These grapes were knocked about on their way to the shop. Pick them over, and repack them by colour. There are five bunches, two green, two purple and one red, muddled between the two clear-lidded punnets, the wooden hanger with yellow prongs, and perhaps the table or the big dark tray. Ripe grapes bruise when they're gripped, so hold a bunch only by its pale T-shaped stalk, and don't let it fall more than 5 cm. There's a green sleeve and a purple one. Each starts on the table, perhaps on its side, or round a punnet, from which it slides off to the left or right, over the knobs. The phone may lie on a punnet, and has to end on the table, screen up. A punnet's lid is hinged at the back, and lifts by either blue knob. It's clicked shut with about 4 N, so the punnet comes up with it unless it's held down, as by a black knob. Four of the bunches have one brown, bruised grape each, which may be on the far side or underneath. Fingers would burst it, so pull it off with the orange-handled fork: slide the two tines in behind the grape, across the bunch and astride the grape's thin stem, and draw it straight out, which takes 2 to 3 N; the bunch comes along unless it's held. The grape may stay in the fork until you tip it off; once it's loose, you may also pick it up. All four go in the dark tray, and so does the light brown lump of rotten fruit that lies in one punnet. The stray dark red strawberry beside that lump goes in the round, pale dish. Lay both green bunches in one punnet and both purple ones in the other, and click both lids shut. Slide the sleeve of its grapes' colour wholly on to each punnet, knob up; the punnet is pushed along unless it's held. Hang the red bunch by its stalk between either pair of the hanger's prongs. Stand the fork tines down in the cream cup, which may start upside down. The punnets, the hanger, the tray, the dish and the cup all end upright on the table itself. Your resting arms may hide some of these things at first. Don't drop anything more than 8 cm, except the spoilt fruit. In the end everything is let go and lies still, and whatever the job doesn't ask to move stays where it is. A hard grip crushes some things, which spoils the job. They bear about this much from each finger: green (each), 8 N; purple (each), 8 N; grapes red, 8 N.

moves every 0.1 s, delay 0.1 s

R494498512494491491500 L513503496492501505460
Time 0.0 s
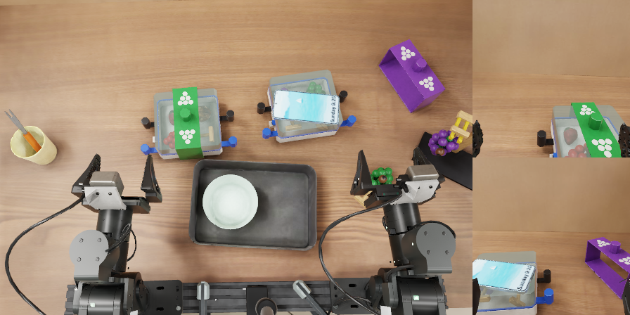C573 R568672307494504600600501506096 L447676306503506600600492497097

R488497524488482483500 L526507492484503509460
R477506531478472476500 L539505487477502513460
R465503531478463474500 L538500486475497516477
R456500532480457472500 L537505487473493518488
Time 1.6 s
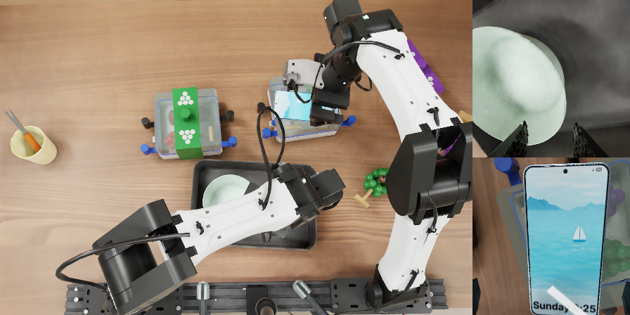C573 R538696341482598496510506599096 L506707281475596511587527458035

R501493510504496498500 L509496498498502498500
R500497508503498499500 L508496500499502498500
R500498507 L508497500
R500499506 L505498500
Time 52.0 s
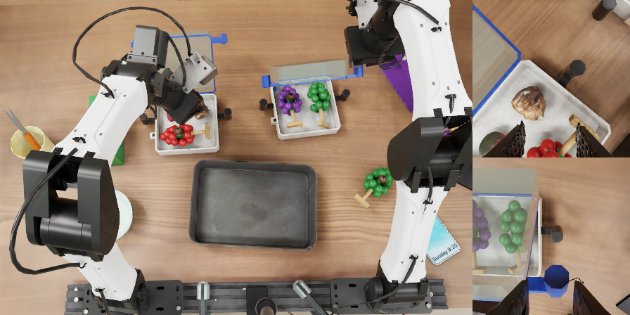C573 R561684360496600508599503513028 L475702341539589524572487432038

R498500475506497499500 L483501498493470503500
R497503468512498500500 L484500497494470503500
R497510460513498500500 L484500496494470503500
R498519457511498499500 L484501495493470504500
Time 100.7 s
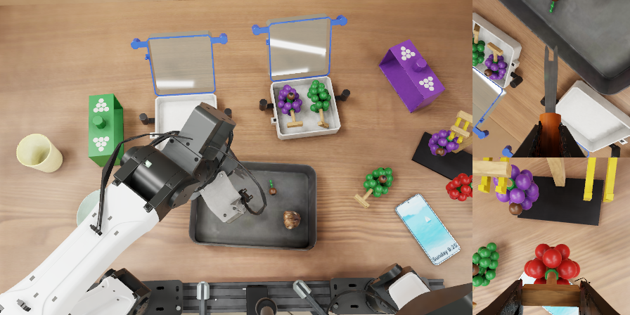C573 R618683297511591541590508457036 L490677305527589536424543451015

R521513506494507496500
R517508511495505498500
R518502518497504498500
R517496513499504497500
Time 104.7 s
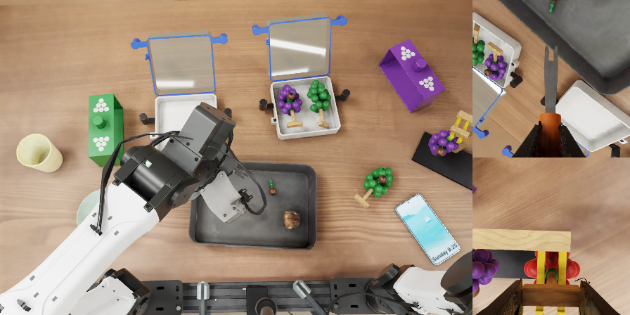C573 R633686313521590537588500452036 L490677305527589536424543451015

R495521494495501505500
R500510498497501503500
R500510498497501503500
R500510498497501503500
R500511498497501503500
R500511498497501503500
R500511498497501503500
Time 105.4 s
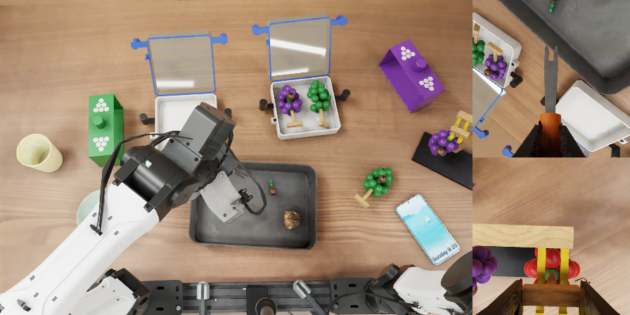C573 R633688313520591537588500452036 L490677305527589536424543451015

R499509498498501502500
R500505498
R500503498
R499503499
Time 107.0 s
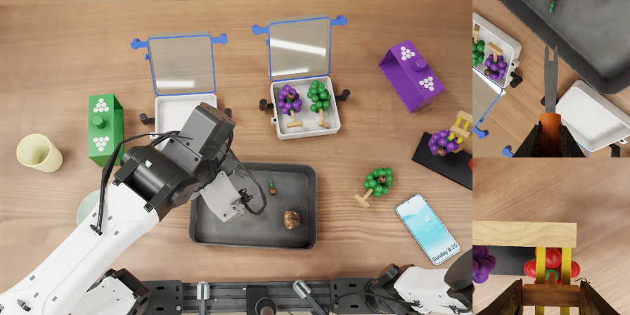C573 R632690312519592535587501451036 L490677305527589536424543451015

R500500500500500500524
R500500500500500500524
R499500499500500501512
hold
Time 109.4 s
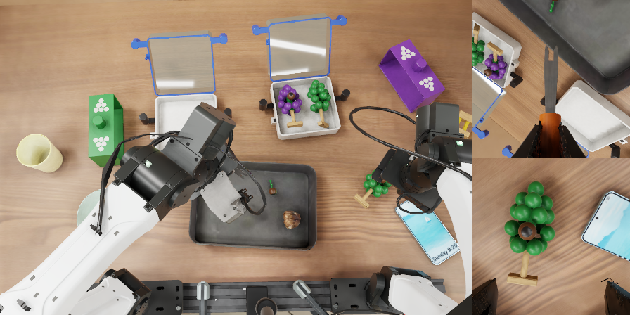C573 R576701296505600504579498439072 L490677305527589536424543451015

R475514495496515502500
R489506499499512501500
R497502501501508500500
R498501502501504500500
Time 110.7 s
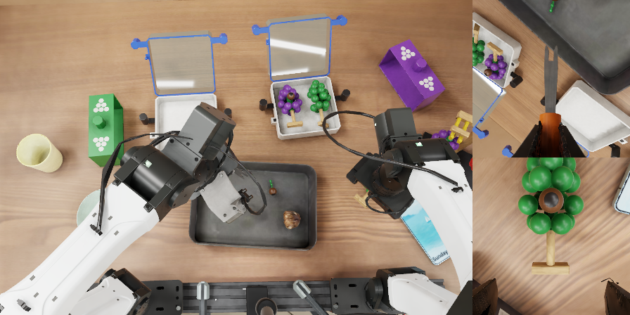C573 R569708296505600502571498430072 L490677305527589536424543451015

R495522492499501501500
R495519498
R496518499501501501500
R497517498501501501500
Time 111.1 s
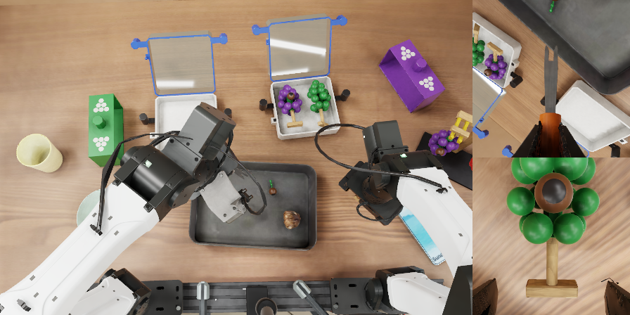C573 R568716294504600502571498429072 L490677305527589536424543451015

R498509498
R499504498
hold
hold
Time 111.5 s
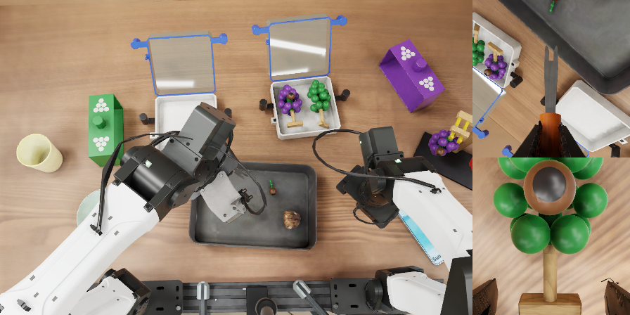C573 R568719294504600503570499429072 L490677305527589536424543451015

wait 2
R499499500500500501492
R499499500500500500492
R500499500500500500484
R500499500500500500484
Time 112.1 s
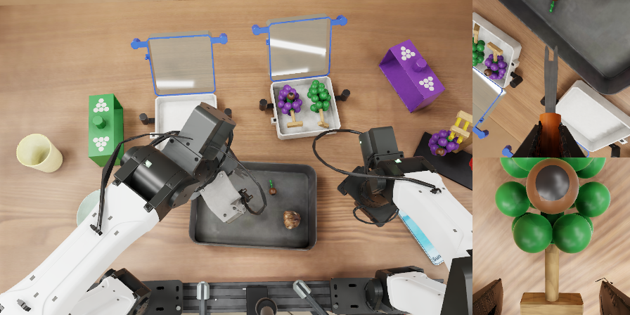C573 R567719294504600503570499429058 L490677305527589536424543451015

R500499500500500500484
R500499500500500500484
R500500500500500500489
hold
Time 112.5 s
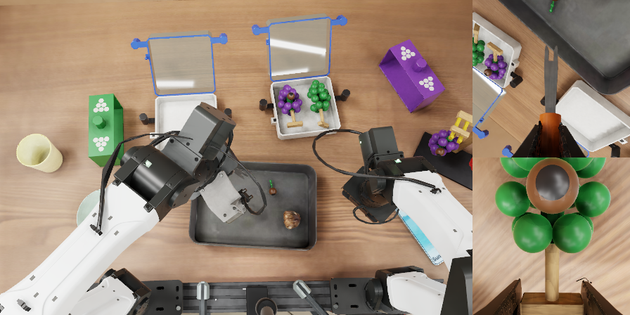C573 R567719294504600503570499429036 L490677305527589536424543451015

hold
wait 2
R501490506502500500500
R502480512504500500500
R505469515506500500500
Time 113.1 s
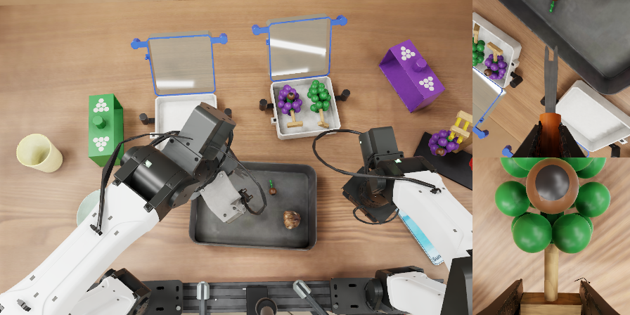C573 R568718292504600500570497429036 L490677305527589536424543451015

R506461521508499501500
R509459523509499501500
R510461522507499501500
R512465521505499500500
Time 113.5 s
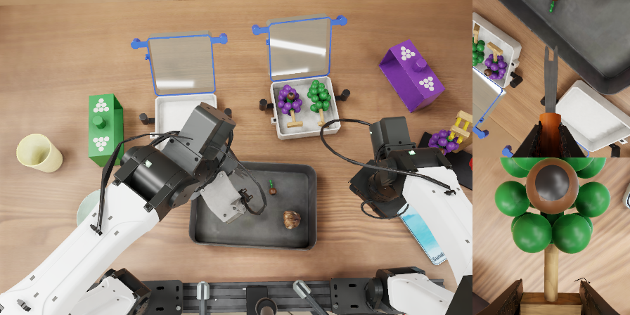C573 R570708295503600502569499428036 L490677305527589536424543451015

R513469522503498500500
R509481516503498500500
R504492510502497499500
R500499504
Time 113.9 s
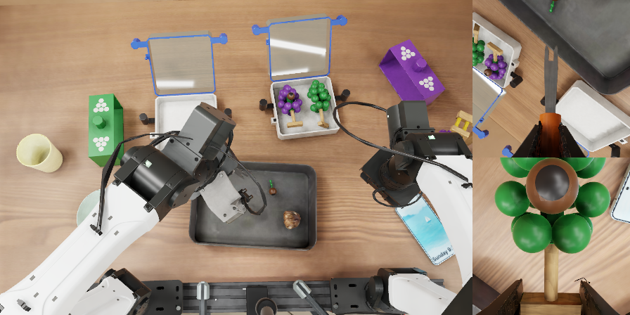C573 R572702298503600502569500428036 L490677305527589536424543451015

R499501502
R499503500500498499500
R499503500
hold
R501501501
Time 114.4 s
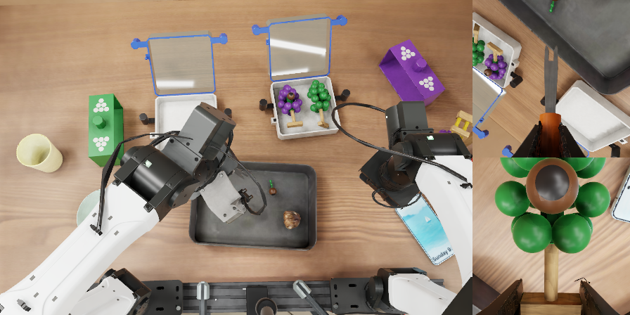C573 R572703298503600502570500428036 L490677305527589536424543451015

R501501501
R501501501
R501501501
hold
hold
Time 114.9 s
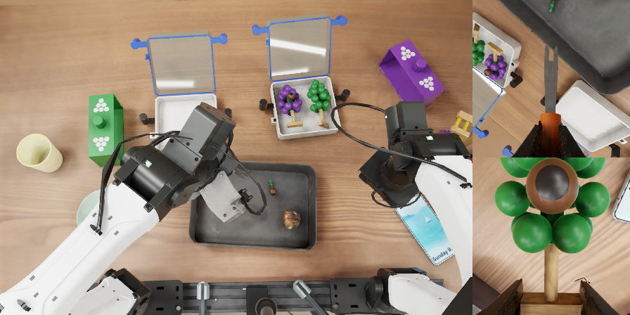C573 R572703298503600502570500429036 L490677305527589536424543451015

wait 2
R501476503502500499500 L497496498491489498490
R501452506505500500500 L494493497482477497490
R491431508504495504500 L495491496476466495490
R481420510505489509500 L497490497475460493490
R460442498499478519500 L496493493473457493490
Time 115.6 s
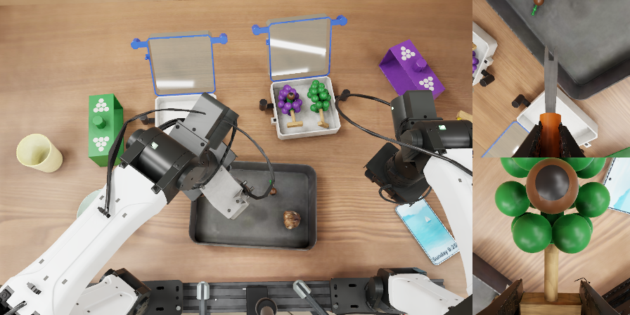C573 R571687296502600497573496432036 L486677301517597520439526425015

R442468490494469528500 L497495492473456493490
R430487482489463535500 L498495491473456493490
R425491480487461538500 L498495491472456494490
R424489481489461541500 L499495490472456494490
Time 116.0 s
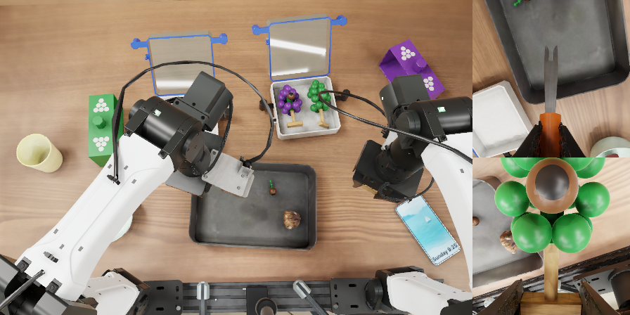C573 R553683290481596479591510460036 L481678296513599496478499402015

R423486481489461542500 L500495490472456494490
R423488480489463543500 L500495489471456494490
R422491480488464544500 L500495489470456495490
R431508480486469540500 L501497487471458496490
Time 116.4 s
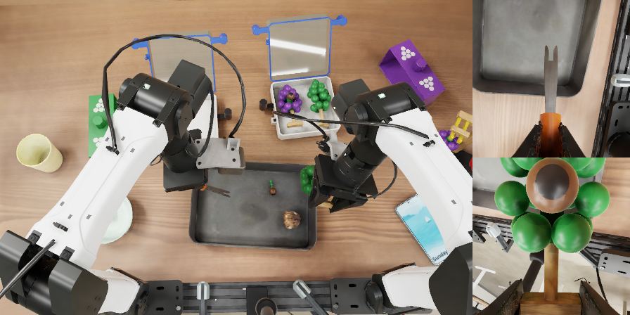C573 R531685282464579450592539495036 L478679290520594473522469408015

R439524481484473536500 L502499486471460497490
R455530488487483528500 L504502485472461497490
R469530491489490520500 L505504485471463498490
R481513496493497514500 L514509490478471498490
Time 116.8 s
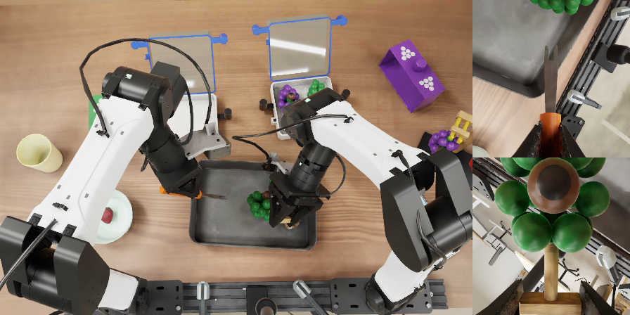C573 R516697277463561430579560510036 L477680285534585460554447434015

R487500498496500510500 L522514494484479498490
R490493499497502508500 L519510497490487497490
R491492500497503506500 L513503495491492498490
R492493500497503506500 L508498496494495498490
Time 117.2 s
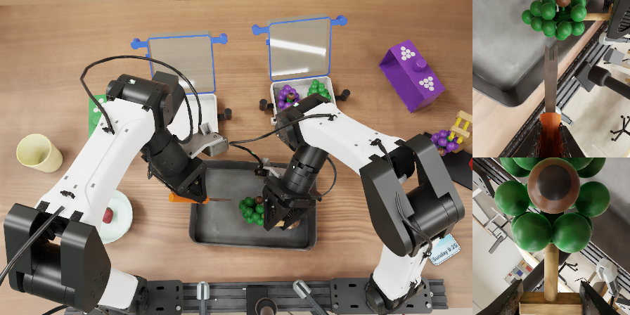C573 R515699276462558428577563511036 L481683284541580457564441451015

R492493500497503505500 L507498497496497498490
R493494500498503504500 L506499497497499498490
R495496500498502502500 L505499497497499498490
R497497500 L504499497
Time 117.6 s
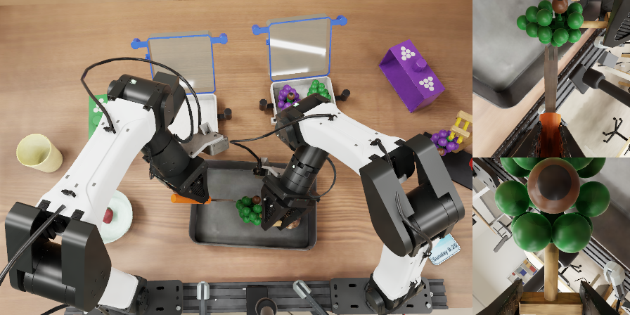C573 R513698276458555428574567508036 L482683284543579456564439453015

R499498500 L503499498
L501500498
hold
hold
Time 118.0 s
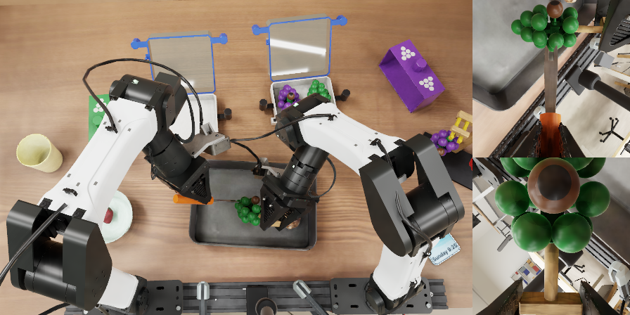C573 R513697276458554427574567507036 L483683284544578456564438454015

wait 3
L504504500
L507507499
L509508500500501499490
L507505501
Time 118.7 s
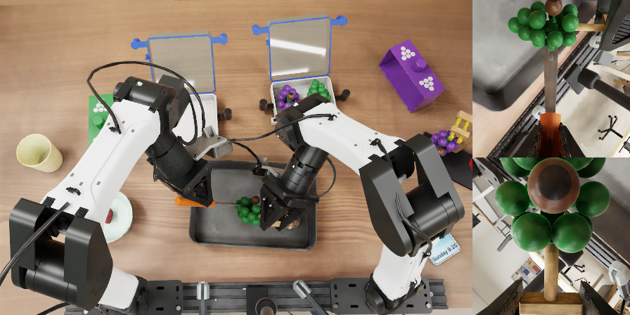C573 R513697276458554427574567507036 L484684283543578454564438454015

L506505502
L507505502
L508506501
L508506501
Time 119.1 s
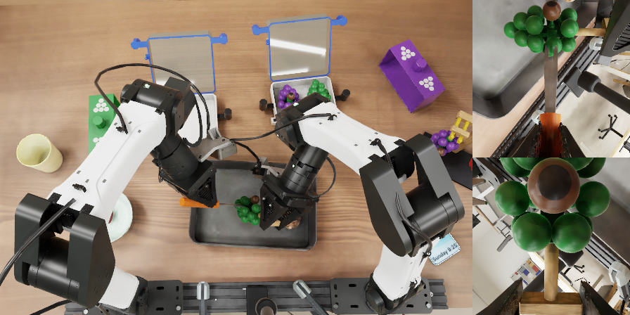C573 R513697276458554427574567507036 L486686283543577454563437454015

L507505501
L504503501
L502502501
L501501502
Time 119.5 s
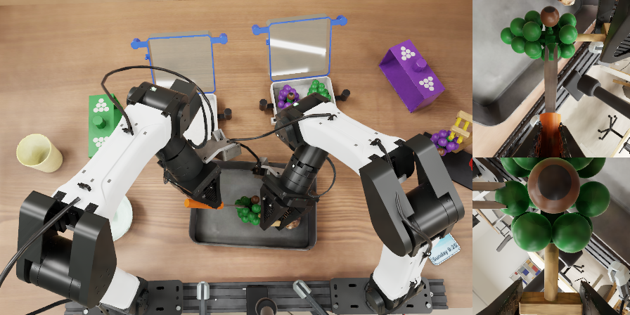C573 R513697276458554427574567507036 L488687282544577454563437455015

L501501502
L501501502
L501501502
L501501502
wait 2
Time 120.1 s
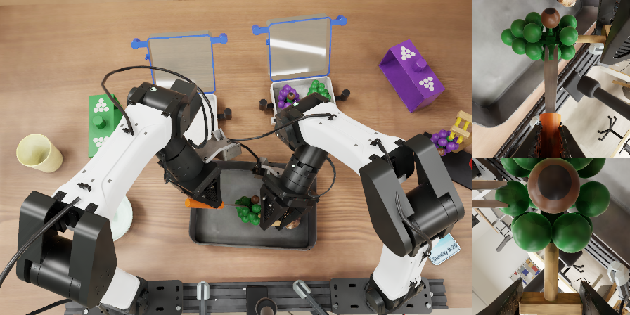C573 R513697276458555427574567507036 L488687283544577454563437455015

hold
hold
L500500501501500499490
L500499502502499498490
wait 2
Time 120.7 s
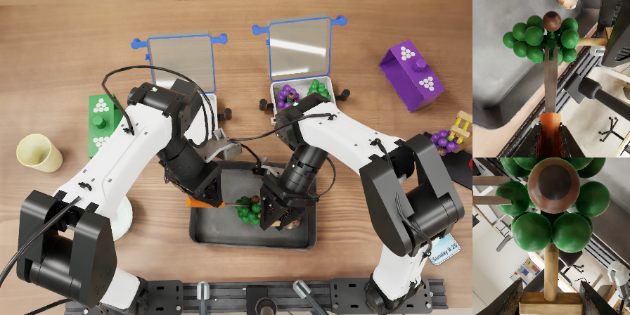C573 R513697276458555427574567507036 L488688283544577455563437454015

L499498501
L499498501
L500498501
L500498501
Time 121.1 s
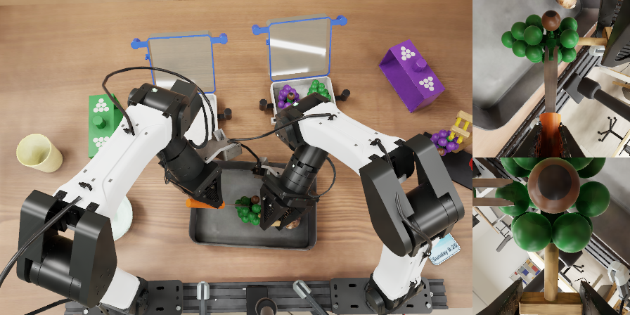C573 R513697276458555427574567507036 L488688283545577455563437455015

L499498501
L499498500
L499498501
hold
hold
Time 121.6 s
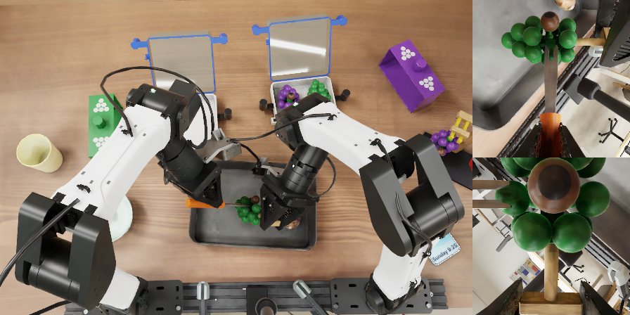C573 R513697276458555427574567507036 L488688283545577455562437454015

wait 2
L506502504501502501490
L511504507501503502490
L513509505499502502490
L514515500496501503490
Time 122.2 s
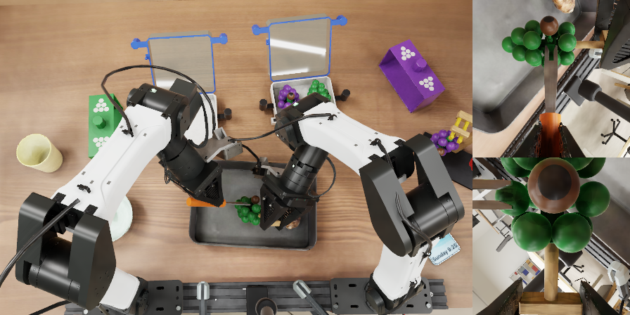C573 R513697276458555427574567507036 L490688284545578457561437451015

L513518497494500503490
L513518495494500503490
L514519496494500503490
R498499500 L514517496494499503490
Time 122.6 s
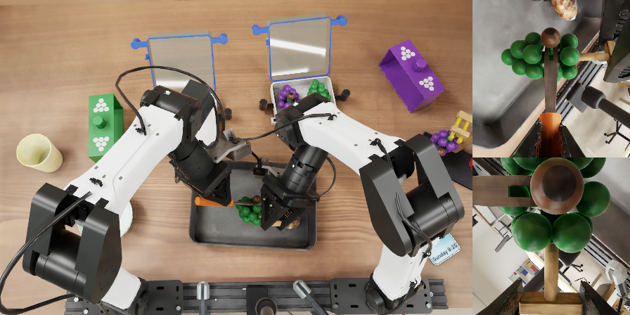C573 R513698276459555427575566508036 L493692285544578456561438450015

R498499500 L507510498496498502490
L501503500498497501490
R500499500495505504500 L499502500498498501490
R502499500491510507500 L500502499498498501490
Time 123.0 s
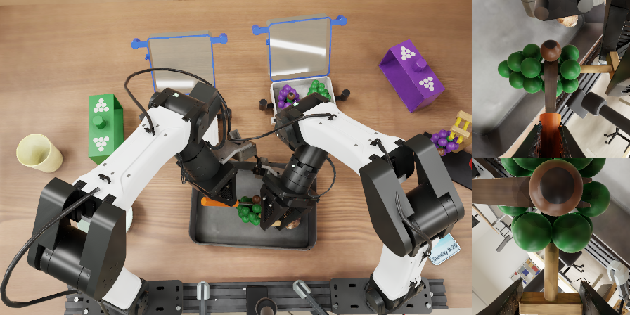C573 R513697276458554427574567507036 L495693285544578456561438451015

R501499498488512508500 L500502499
R501498496486513509500 L500502498
R499498495486512509500 L500502498
R498499495487512509500 L500502499
